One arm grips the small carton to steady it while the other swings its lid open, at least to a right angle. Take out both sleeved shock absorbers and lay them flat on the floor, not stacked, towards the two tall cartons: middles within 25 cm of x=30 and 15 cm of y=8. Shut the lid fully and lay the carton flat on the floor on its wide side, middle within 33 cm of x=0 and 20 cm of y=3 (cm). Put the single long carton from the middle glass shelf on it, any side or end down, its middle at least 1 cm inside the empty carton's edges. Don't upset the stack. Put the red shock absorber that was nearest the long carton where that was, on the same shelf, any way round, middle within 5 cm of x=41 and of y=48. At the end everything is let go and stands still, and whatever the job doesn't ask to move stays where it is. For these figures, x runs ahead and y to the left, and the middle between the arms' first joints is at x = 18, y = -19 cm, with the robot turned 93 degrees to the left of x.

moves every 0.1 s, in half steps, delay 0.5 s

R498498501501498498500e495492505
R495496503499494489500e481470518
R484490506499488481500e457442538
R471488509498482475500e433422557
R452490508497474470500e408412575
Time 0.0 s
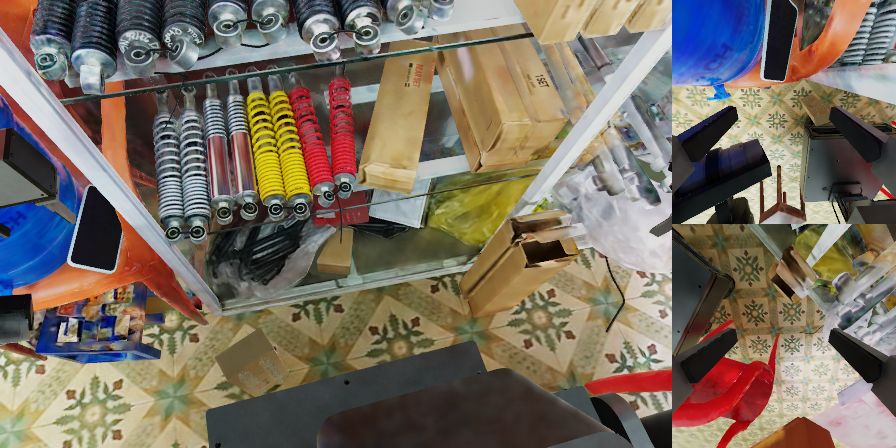C563 R617640325497600502557500582082e696576282 L395639316503600504597496524082e369643281

R431496505494468467500e381414593
R412508498492462467500e355424605
R398522486490456468500e335442608
R388534471487454472500e322466604
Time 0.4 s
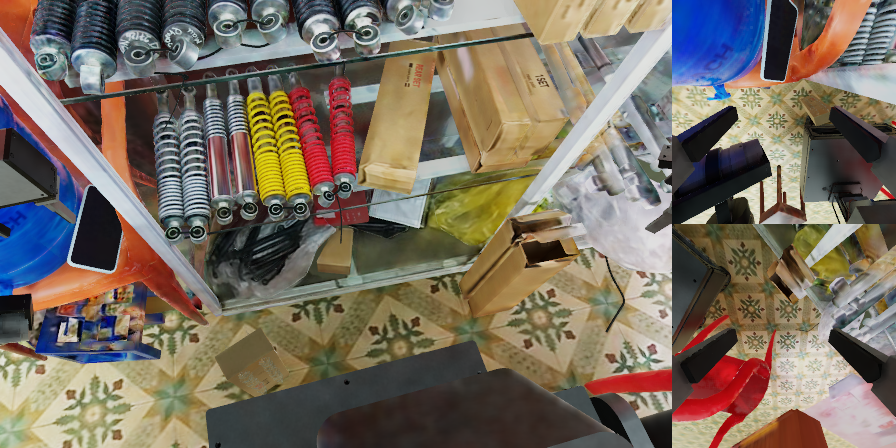C563 R614637326506600502552495585082e689568288 L395639316503600504597496524082e369642281

R386544456484452475500e318490597
R391552443483454477500e321512583
R404552433484458481500e336526567
R422546434483464487500e366532548
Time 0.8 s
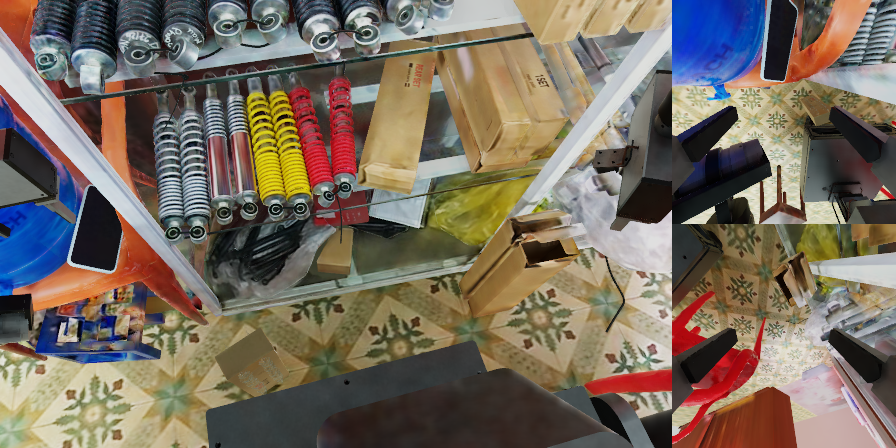C563 R597637327526596502529490595082e663552306 L395639316503600504597496524082e369642281

R446536447486472490500e401530530
R471522468491482494500e440520517
R493510488497492497500e478510507
R502504499
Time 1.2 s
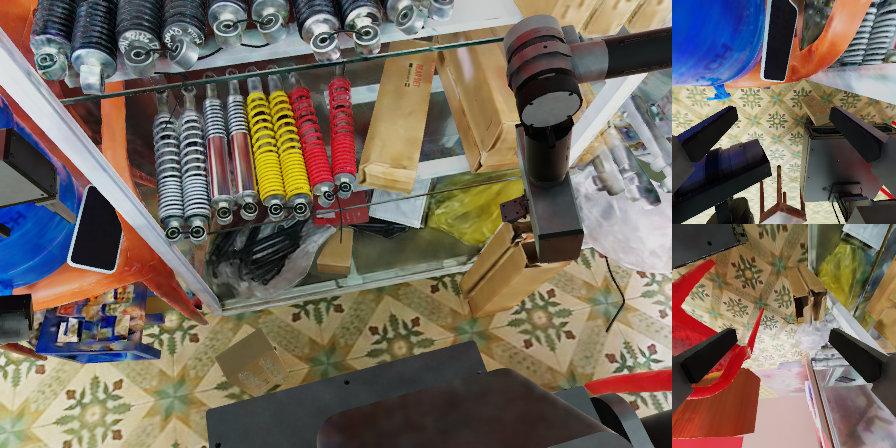C563 R576645318539592503499497600082e631549323 L395639316503600504597496524082e369642281

R506502502
R505500503
R505500503
R505500503
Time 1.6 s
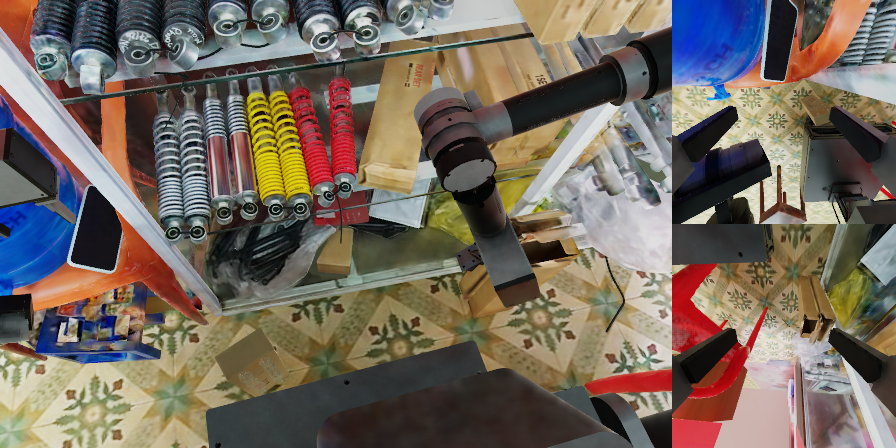C563 R563652307545589503479507598082e608555331 L395639316503600504597496524082e369642281

R505500503
R503500503
R506502502
R506502502
R505500503
R505500503
R505500503
R505502503
R488512505499498502500e492508506
R439538511495494511500e464530518
R379574514489486520500e429560533
R326608508484480529500e399592540
R289632494482476537500e381620537
R265642476483474541500e369640526
R257642455483474543500e368652507
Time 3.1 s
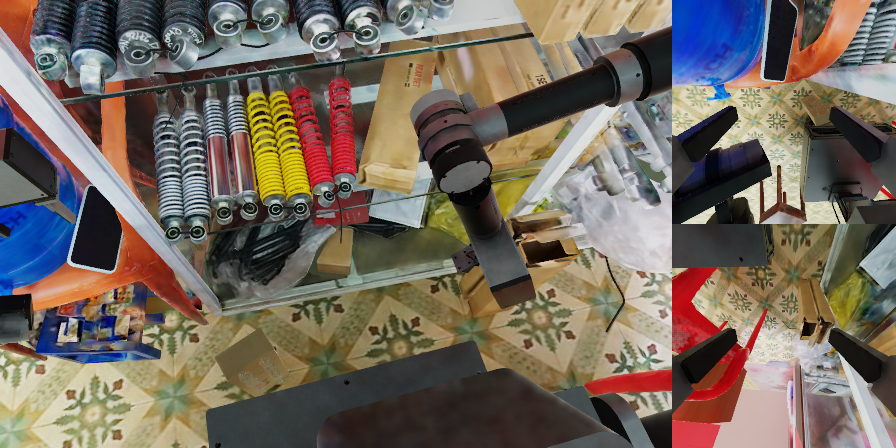C563 R559654307542591503478507597082e605558332 L395639316503600504597496524082e369642281

R267634435483476543500e377654487
R291616423485478540500e392644470
R326592421489482534500e411622460
R371564433493488527500e435592462
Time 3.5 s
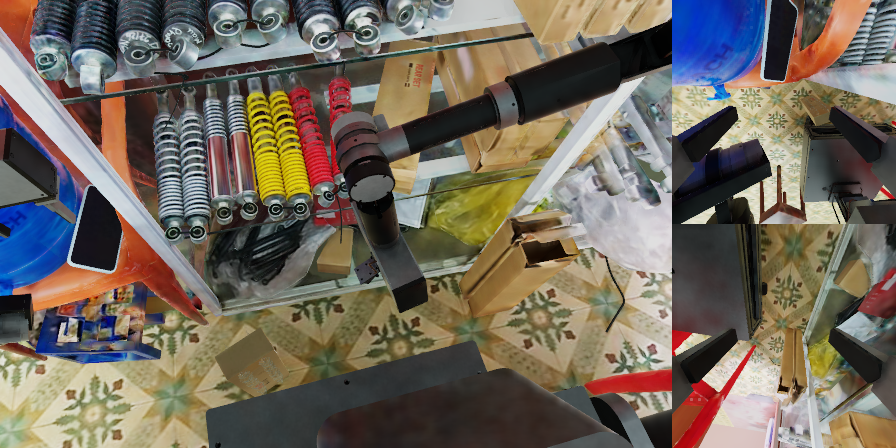C563 R518677308518598497462510592082e585577338 L395639316503600504597496524082e369642281

R429538457496492514500e463554474
R478518482e485522488
R501508498
R505504503
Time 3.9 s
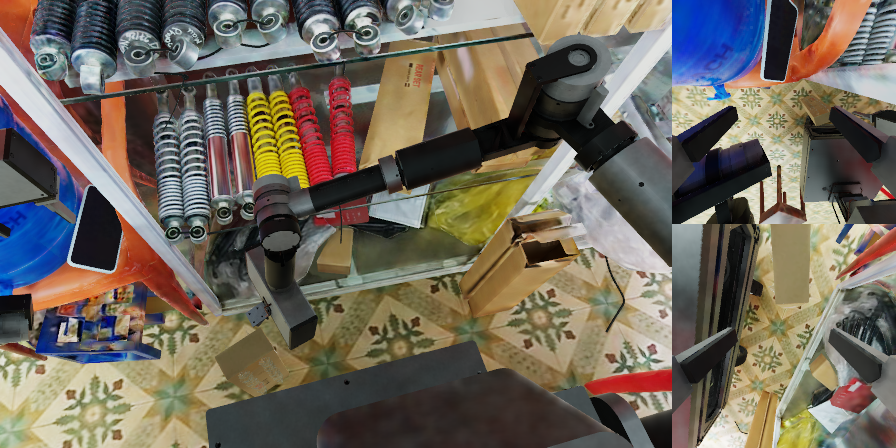C563 R470702295486598487445504584082e562605336 L395639316503600504597496524082e369642281

R505504503
R505504503
R503502503
hold
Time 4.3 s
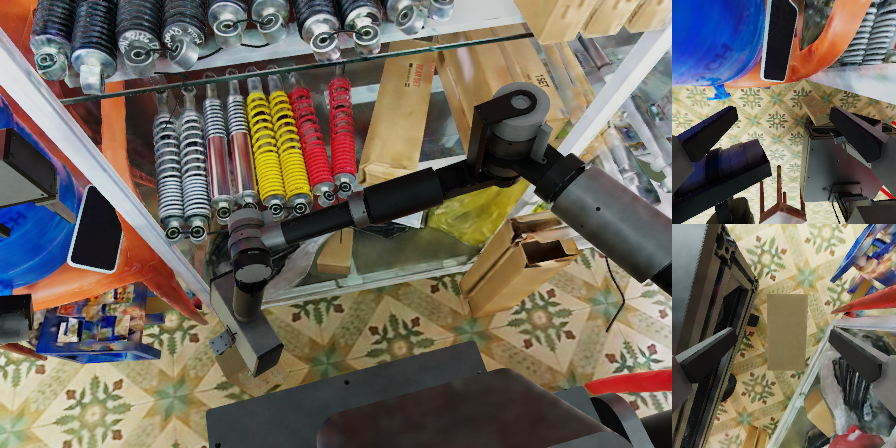C563 R455708286478596482442501581082e554617331 L395639316503600504597496524082e369642281

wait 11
R498538506500502500500e502530499
R501610511499504502500e504586493
R507628504e507598489
R509568498e502552492
R503514497
hold
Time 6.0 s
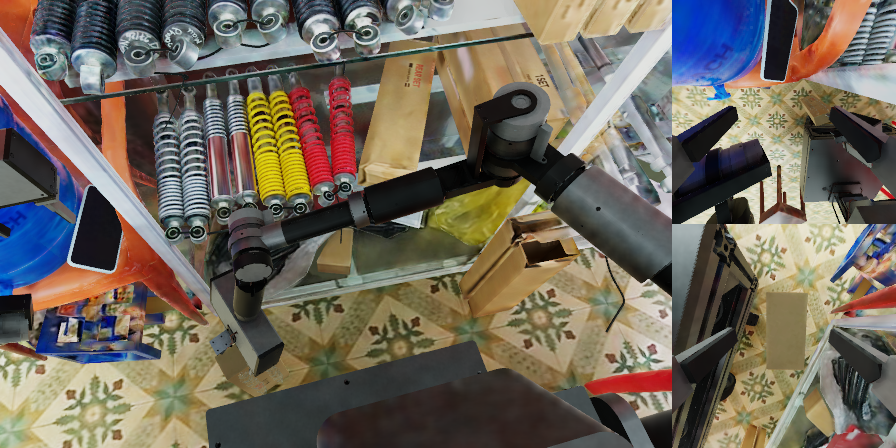C563 R456708287478596483441501581082e554617331 L395639316503600504597496524082e369642281

hold
hold
R500500500501502498491
R500500500501502498491
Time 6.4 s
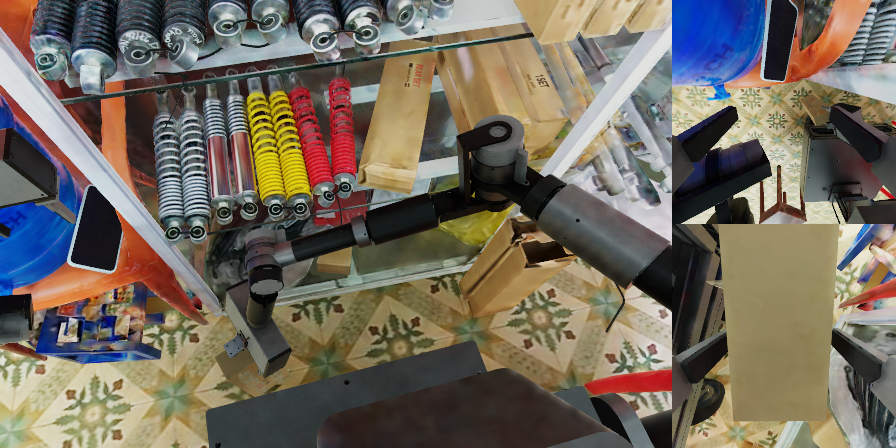C563 R457727289477596484443500582082e555631330 L395639316503600504597496524082e369642281

R498500499500500500481
R500500500500500500481
R500500500500500500481
R500500500500500500481
R500500500500500500481
R500500500500500500491
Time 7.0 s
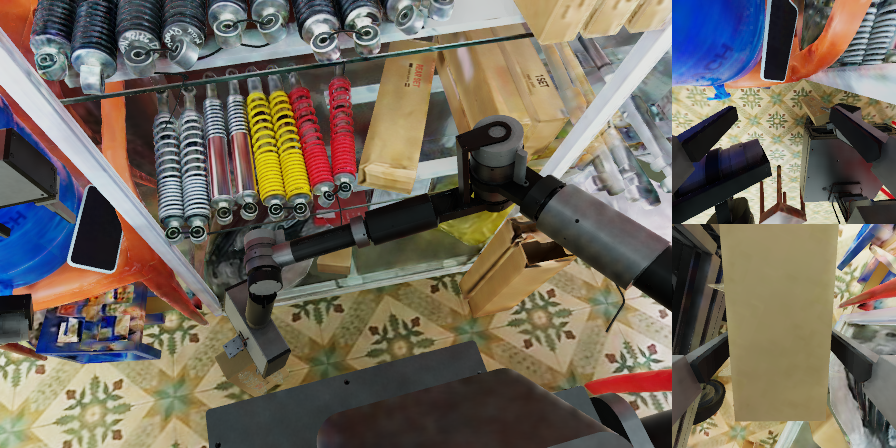C563 R456727289477596484443500582067e555631330 L395639316503600504597496524082e369642281

R500500500500500500491
R500500500500500500491
hold
hold
